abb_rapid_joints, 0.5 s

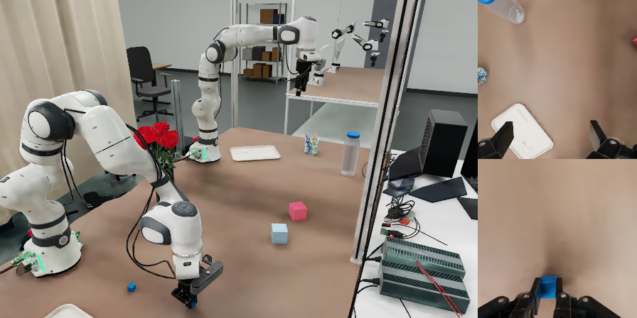R joints 6 26 -1 -127 1 152 16, 544 -466 24, -1 0 -100, -18 -98 0, 22. L joints 7 6 -10 -81 3 84 -3, 564 520 488, -5 5 -100, 1 -100 -5, 89. Camera 1020 -1071 862, -41 81 -41, 89 45 0
T_ROB_R: MoveAbsJ [6.5,25.8,-0.6,-126.5,0.8,152.2,16.4], vmax, fine, tool0;
T_ROB_R: g_MoveTo 21.6;
T_ROB_L: MoveAbsJ [6.5,5.5,-9.8,-81.5,3.4,84.1,-3.4], vmax, fine, tool0;
T_ROB_L: g_MoveTo 88.8;

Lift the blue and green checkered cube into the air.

T_ROB_R: MoveAbsJ [6.3,21.7,-0.5,-127.6,0.9,149.6,16.3], vmax, fine, tool0;
T_ROB_R: g_MoveTo 0.0;
T_ROB_L: MoveAbsJ [6.5,5.1,-9.9,-82.4,3.0,84.8,-3.2], vmax, fine, tool0;
